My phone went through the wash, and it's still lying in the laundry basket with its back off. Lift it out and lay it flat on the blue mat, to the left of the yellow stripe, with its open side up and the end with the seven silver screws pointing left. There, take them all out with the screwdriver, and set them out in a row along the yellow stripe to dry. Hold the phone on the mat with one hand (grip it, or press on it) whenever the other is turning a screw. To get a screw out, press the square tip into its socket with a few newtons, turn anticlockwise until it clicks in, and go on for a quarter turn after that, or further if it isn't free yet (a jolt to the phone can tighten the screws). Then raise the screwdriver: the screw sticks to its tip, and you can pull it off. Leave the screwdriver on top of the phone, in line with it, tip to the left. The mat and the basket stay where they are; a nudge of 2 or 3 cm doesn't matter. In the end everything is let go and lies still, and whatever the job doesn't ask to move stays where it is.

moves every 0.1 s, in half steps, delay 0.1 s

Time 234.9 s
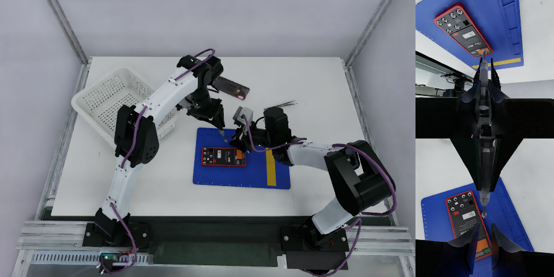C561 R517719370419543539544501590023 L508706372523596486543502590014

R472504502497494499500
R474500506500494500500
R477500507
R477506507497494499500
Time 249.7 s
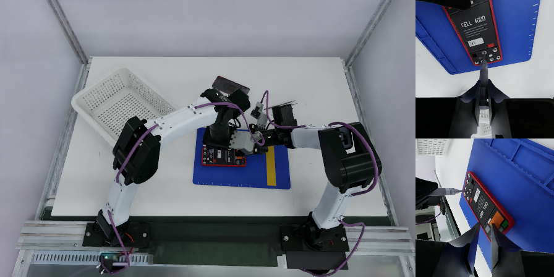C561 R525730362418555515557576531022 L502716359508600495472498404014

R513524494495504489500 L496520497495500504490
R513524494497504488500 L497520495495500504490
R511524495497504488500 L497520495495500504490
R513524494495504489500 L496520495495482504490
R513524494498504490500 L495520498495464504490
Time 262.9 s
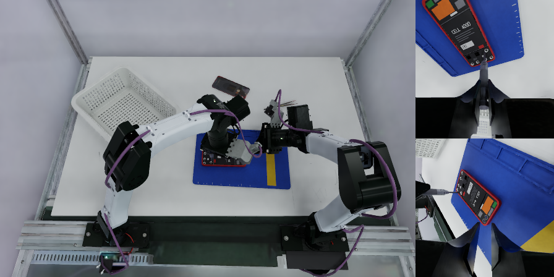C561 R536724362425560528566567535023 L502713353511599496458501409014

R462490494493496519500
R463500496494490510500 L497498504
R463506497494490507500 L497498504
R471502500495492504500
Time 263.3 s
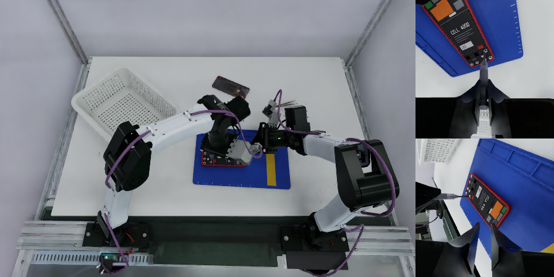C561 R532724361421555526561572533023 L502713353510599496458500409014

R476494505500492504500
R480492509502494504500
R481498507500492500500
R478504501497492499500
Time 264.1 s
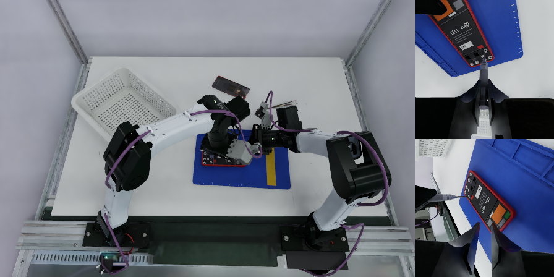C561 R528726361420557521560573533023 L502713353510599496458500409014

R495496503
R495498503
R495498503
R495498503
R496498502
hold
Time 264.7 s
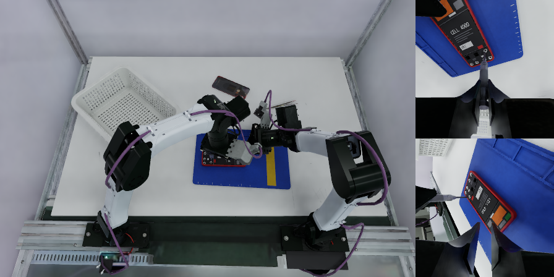C561 R527726361420557520560572534023 L502713353510599496458500409014

hold
hold
hold
R501512502496502500500 L501502502
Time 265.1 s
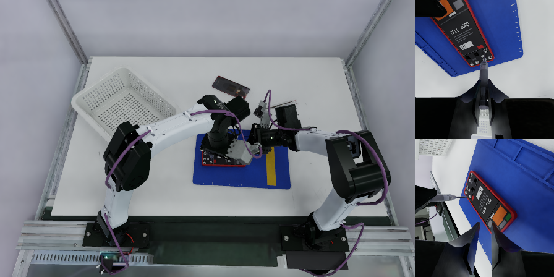C561 R527726361420557520560572534023 L502713353510599496458500409014

R501522506493502499500 L501506502498500501490
R501528506490502498500 L500510500
R499526507490502498500 L500514500497500504490
R499514507 L501514497
R502516504 L501518497
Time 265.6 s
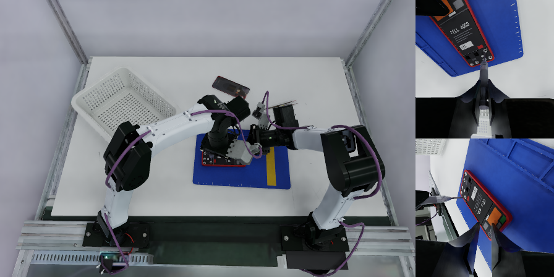C561 R527729362420558517560573531023 L502714353510599495458500409014

R502522499495502498500 L499520498495500504490
R504522498494502496500 L500516500
R505524497494502496500 L499520498495500504490
R506524495493504494500 L499522498495500504490
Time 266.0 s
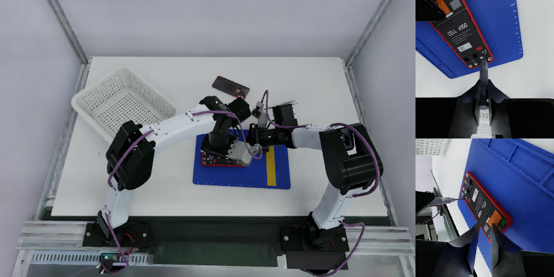C561 R526729363419557516559575532023 L502715353508600494458498409014

R509526491492504493500 L499522498495500504490
R509528491492504493500 L499522498495500504490
R509528491492504493500 L498522496495490504490
R510526493492504493500 L498522496495482504490
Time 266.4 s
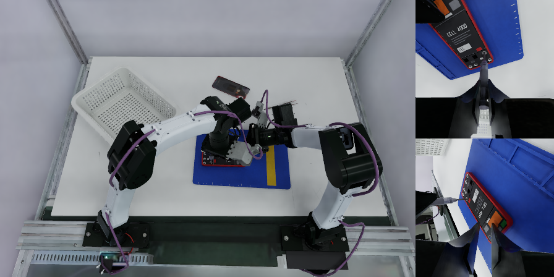C561 R526729363419556516558575532023 L502716353507600494458498409014

R512526492494504492500 L498522496495472504490
R512526492494504492500 L498522496495466504490
R511526490494504492500 L498522496495472504490
R511524490494504492500 L498522496495480504490
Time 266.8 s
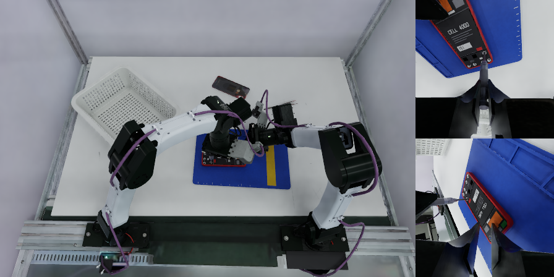C561 R525729363419556515558575532023 L502716353507600495466498406014

R511524490494504492500 L498522496495486504490
R511524490494504492500 L498522496495490504490
R511524490494504492500 L498522496495492504490
R511524490494504492500 L498522496495492504490
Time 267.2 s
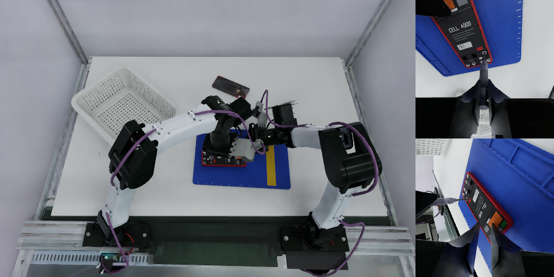C561 R525729363419556515558575532023 L502716353507600495470498405014

R511526490494504492500 L498522496495494504490
R511526490494504492500 L496522495495496504490
R511524490495504494500 L496520495495498504490
R511524490494504492500 L496520495
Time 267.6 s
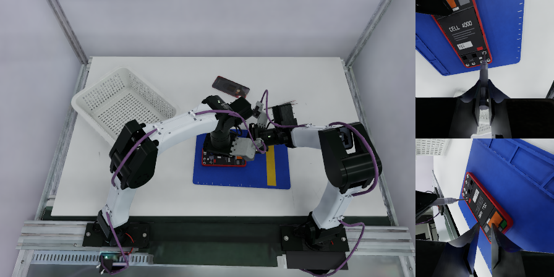C561 R525729363419556515558575532023 L502716353507600495473497404014

R511524490494504492500 L496520495
R511526490494504492500 L495520494
R511526490494504492500 L495520494
R511524490494504492500 L496520495495482504490
R511524490494504492500 L496520495495462504490
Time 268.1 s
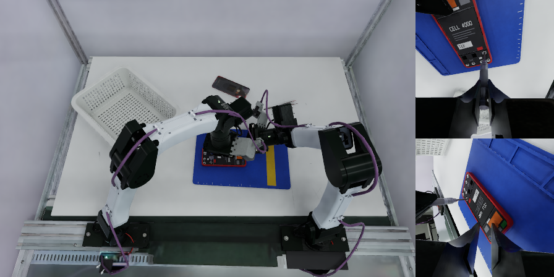C561 R525730363419556515558575532023 L502716353507600495474497404014

R511526490494504492500 L494520496497426504490
R511526490494504492500 L494520496498396505490
R511524490494504492500 L495520498498374505490
R511524490494504492500 L495520498498364505490
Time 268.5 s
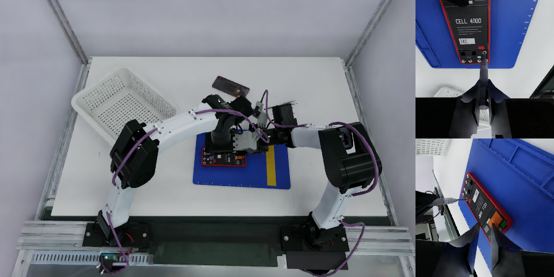C561 R525730363419556515558575532023 L502716353507600499505498400014

R511524490494504492500 L493522499498358505490
R511524490494504492500 L492520497501356506490
R511524490494504492500 L492522497501354506490
R511524490494504492500 L492522497502354508490
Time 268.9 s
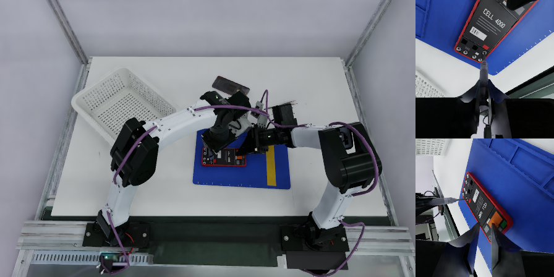C561 R525730363419556515558575532023 L502716354506600504564499423014

R511526490494504492500 L492522497500352509490
R511524490494504492500 L492522497500352509490
R511524490494504492500 L489522496500352509490
R511524490494504492500 L491522495500354509490
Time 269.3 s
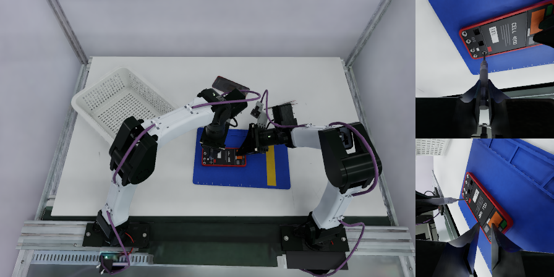C561 R525730363419556515558575532023 L501716354500600508598501480014

R511524490494504492500 L490522494502354508490
R511524490494504492500 L490522494502354508490
R511526490494504492500 L489522492502352508490
R511524490494504492500 L489522492502352508490
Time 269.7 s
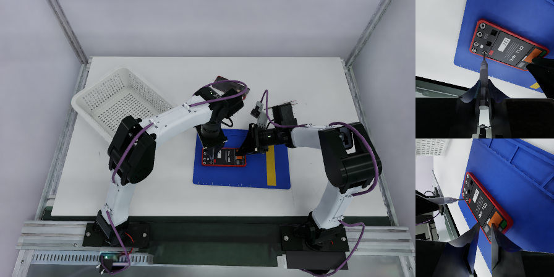C561 R525729363419556515558575532023 L501716354493600507589503545014

R511524490494504492500 L489522492501372506490
R511524490494504492500 L489522492499390507490
R511526490494504492500 L493518494500426504490
R511526490494504492500 L496514495499454503490
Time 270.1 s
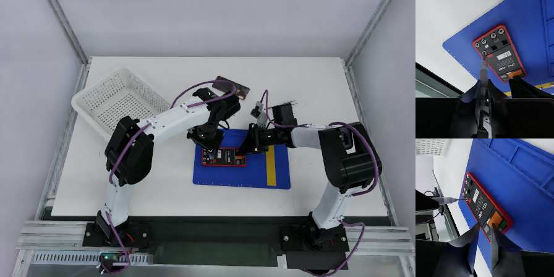C561 R525729363419556515558575532023 L501716353489599503550503587014

R511524490494504492500 L496512495501476502490
R511524490494504492500 L496508495501488502490
R511512495509502491500 L491480491506494495490
R512498497526498490500 L486452489513496490490
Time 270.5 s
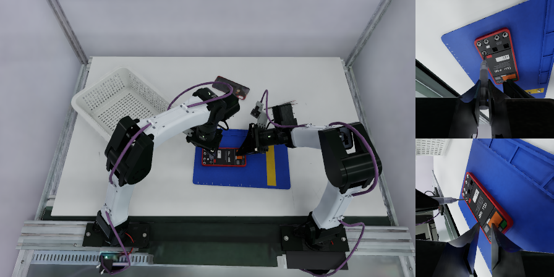C561 R525730363419556515558575532023 L501716353488599501537504593014

R512480497541494489500 L486438489516498486490
R512460497555492490500 L487424491516500483490
R503452505559488490500 L502428510506506475490
R491446518565486493500 L517440527496512469490
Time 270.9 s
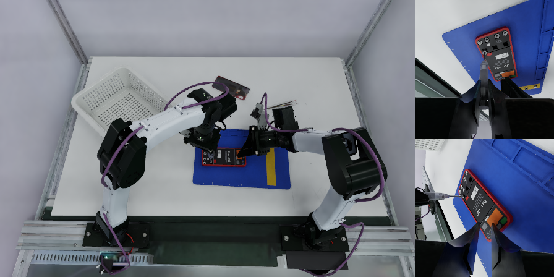C561 R527729361421558521561567542023 L500712353492600504535499593014

R475446532568482494500 L522456543484516466490
R471454533567480493500 L523464553479518466490
R469456537567480493500 L522476552475520465490
R468452539570480494500 L522480543471520467490
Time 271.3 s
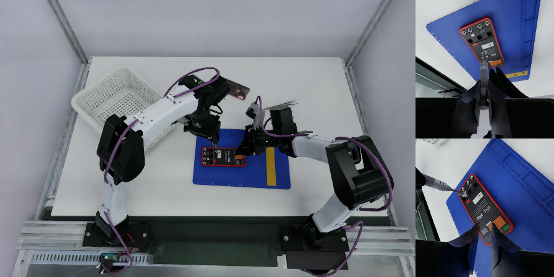C561 R524725364422557528559550563023 L503708362507600499536498593014

R467448542568480494500 L524476542479518470490
R469448541563482497500 L524472537488514475490
R474448539556486498500 L519472526492512479490
R480452534545490501500 L511470510495510485490
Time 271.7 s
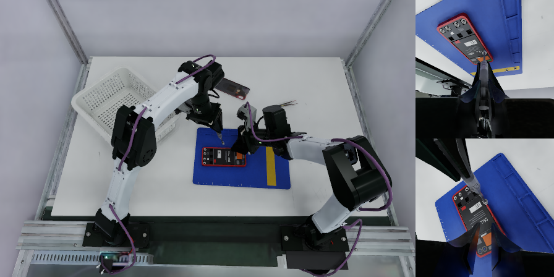C561 R519724367423554533554530578023 L507709372519598490539502592014

R477460531543490502500 L504470498497508488490
R473468528543488502500 L498472490498508492490
R472474524542488500500 L497472488499506494490
R474482519536490501500 L498472490500506496490
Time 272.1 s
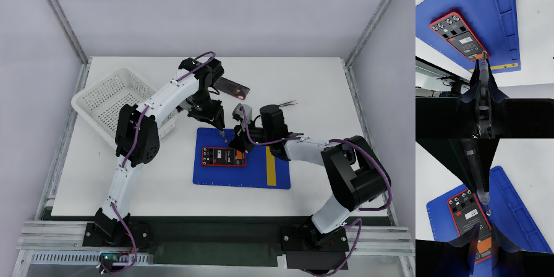C561 R517722370422550537551516585023 L508709373522597488541503591014

R480484514528492502500 L497472493500506496490
R480486509522492505500 L497474495502504495490
R480488505518492505500 L498478496503504496490
R480490500516492506500 L497484499
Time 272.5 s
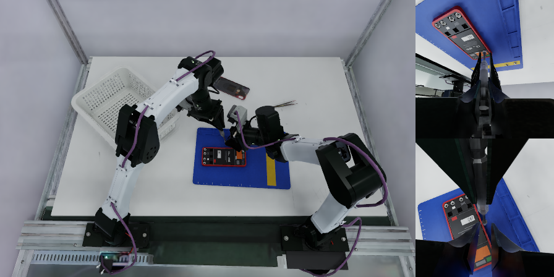C561 R514722371421548539547506588023 L508708373523596486543503590014

R485488501513494505500 L499484498
R489482501511496506500 L500486500
R494482501510496506500 L501486502
R494482501510498506500 L501488502
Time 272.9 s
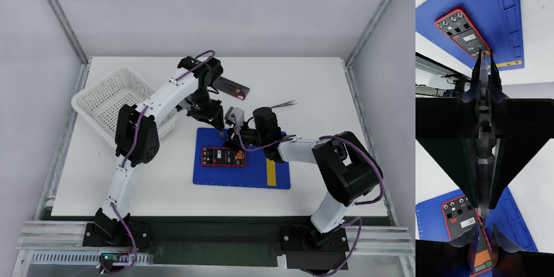C561 R512723371421548538545504589023 L508708372522596485544504590014

R494482501508498507500 L501488502
R496482500508498507500 L501488502
R496484500507498506500 L501492502
R497486499504498505500
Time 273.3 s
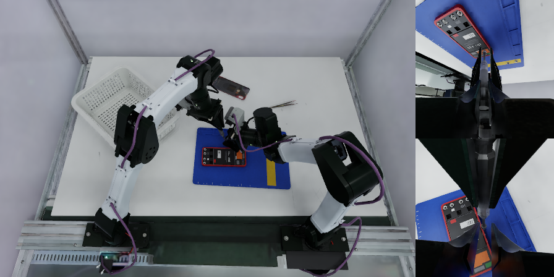C561 R512723372420546539545502589023 L508706372523596486544502590014

R496486500
R496488497 L501504502
R496490497 L501504502
R498492496
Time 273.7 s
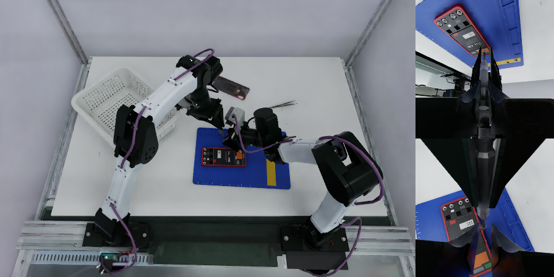C561 R512722372420545540545501589023 L508706372523596487544502590014

R498490496
R499492498
R499494498
hold
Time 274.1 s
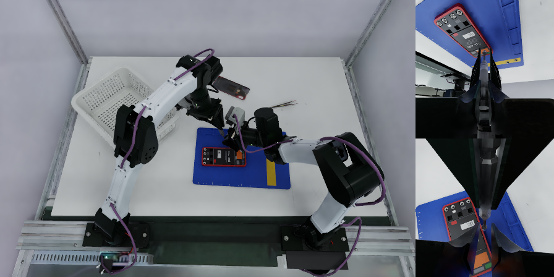C561 R512721372419544539544501590023 L508706372523596487544502590014

R502504499
R502504499
R502504499
R502504499
R502504499
R502504499
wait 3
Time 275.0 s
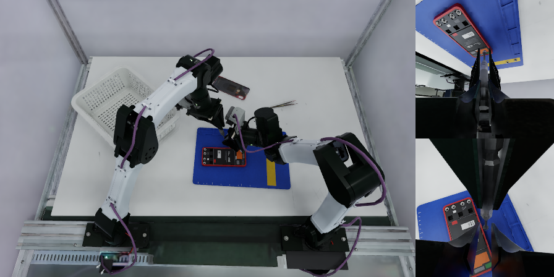C561 R512721372419544539544501590023 L508706372523596487544501590014

hold
hold
R500500500500500500484
R500502500500500500484
R500502500500500500489
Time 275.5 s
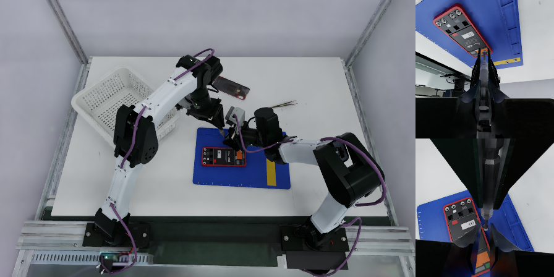C561 R512721371419544539544502590013 L508706372524596487544501590014

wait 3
R502506499 L494496501500498500490
R504512498497500499500 L490490502
R508520498495502498500 L484476503503496496490
R512530497494502496500 L477460502506494495490
R514534496491502495500 L472448502508492494490
R514540493490504494500 L469438504512492492490
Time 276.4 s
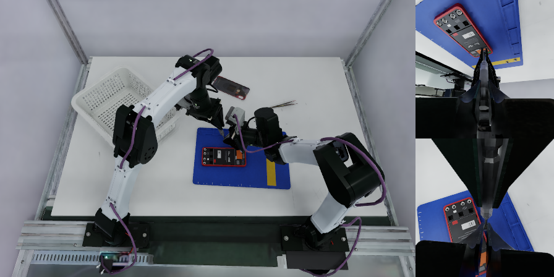C561 R511721371419543539543501590008 L507705372524596487543501590014

R546540494484512481500 L472454498519492502490
R574532498484520470500 L478482486521492512490
R576522502486522469500 L488502484518494516490
R588508503488524466500 L485514474520494519490
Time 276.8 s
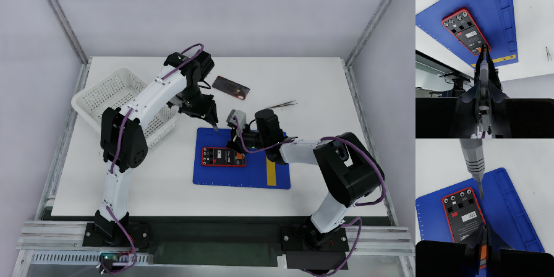C561 R516726369423552538547505588008 L502699371523597495540496592014

R592500503488526466500 L483516464522494523490
R588502503487524468500 L478514464521494521490
R594498507486526467500 L476506454519498522490
R594494507488526466500 L476508449517500521490
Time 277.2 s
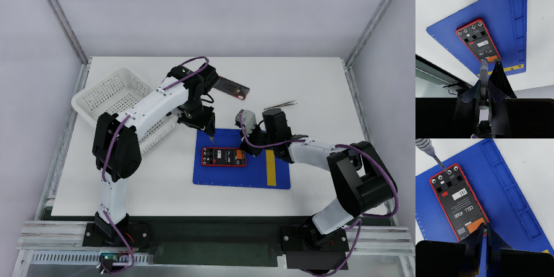C561 R528727368435564541556505583008 L500703364512599500540495591014

R584490509489522468500 L475514448510502522490
R592486508490524465500 L476516449510500522490
R598486507487526464500 L477514460514498520490
R587488506489522468500 L476512472513496518490
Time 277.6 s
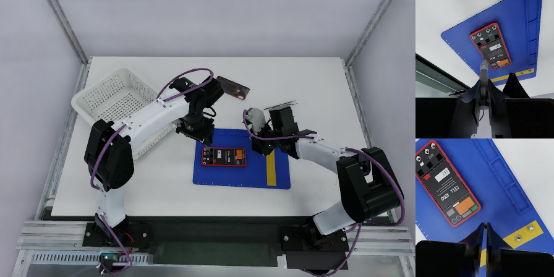C561 R539727367449575541565502576008 L497705356503600505543494590014

R587494506487522468500 L482504486512514512490
R586502504485522467500 L489498501512532507490
R566512509485516474500 L493498503512566507490
R544522514486512480500 L494498501513596509490
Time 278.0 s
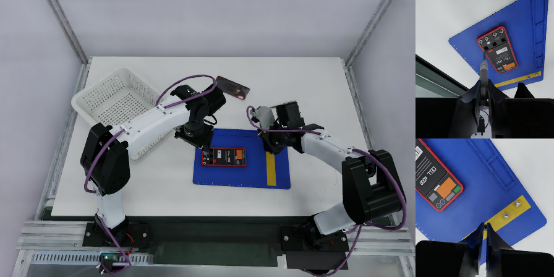C561 R550727367463584540572499569008 L496706353499600509549493587014

R518530514488506488500 L494498501514618511490
R505532515488504493500 L495498503515628513490
R501524517491504495500 L498498505514634511490
R499514522 L503498507514638511490
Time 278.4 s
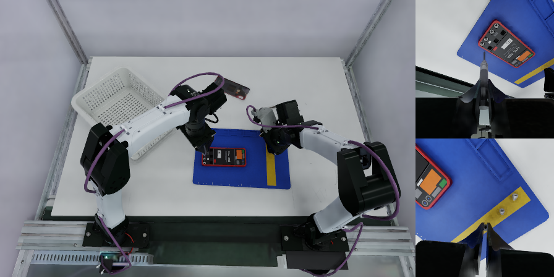C561 R553732367468588535574500567008 L494706352501599512584492554014

R500514520496502497500 L506498508516640510490
R500514518496502497500 L511500508515642508490
R500510520 L511504506513642509490
R500506518 L512504507511640510490
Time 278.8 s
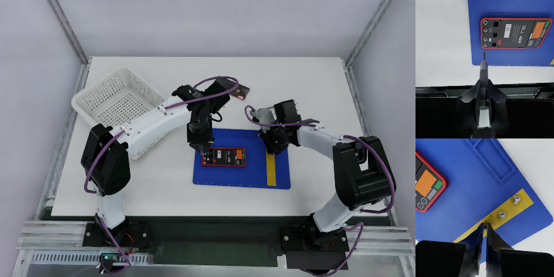C561 R553734368468589533574502567008 L493705353506599516600495494014

R501506513499502498510 L514504507511640508490
R502506510499502498510 L517504508511640508490
R503504507499502498509 L517506508510640506490
R505502506 L519508507510642506490
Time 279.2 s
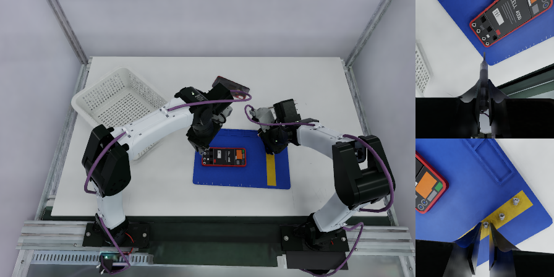C561 R552734368468589532574502567017 L493705352511598514577500437014

R505494506504502498500 L519508507510642506490
R504484505506502499500 L519508507510642506490
R504462505513502500500 L517508503508642507490
R506442504521502503500 L515508499508640507490
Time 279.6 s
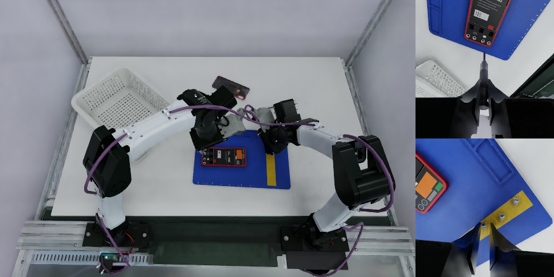C561 R552733368468589533574502567018 L494705353515598509525505403014

R494446496511508515505 L512510497505622506490
R483464488497512526505 L507510492503606507490
R470486483480516538500 L505524487495572509490
R463496478471518547500 L503534483489546510490
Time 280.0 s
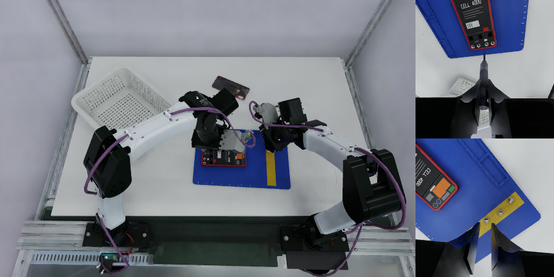C561 R550725368462584540575502566022 L495705355515599505473510404014

R458496478468520550500 L502546481485528509490
R454494477467520553500 L502558481481516511490
R450494479468520555500 L502554481481512511490
R449496482469520557500 L500544482485508509490
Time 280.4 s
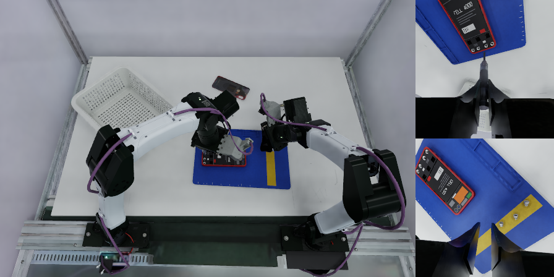C561 R545723366447578535577526558023 L496708355513599502460507408014

R451494485469520557500 L500528482487506506490
R450490488469518557500 L501520484490506502490
R451484490471518556500 L501518484490506502490
R453482489473516555500 L502518486490506502490
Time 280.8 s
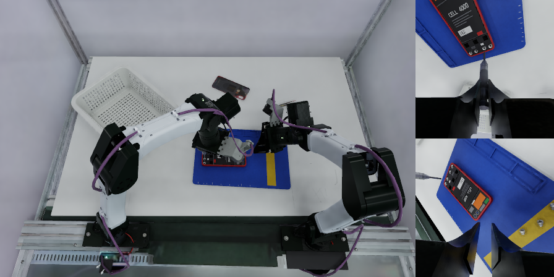C561 R539723363432567531572552546023 L496710355511599500459505409014

R453490489475510545500 L500518487493506503490
R454496491478504537500 L499516487493504503490
R465500496485502525500 L498510490
R469506499489498514500 L499504494
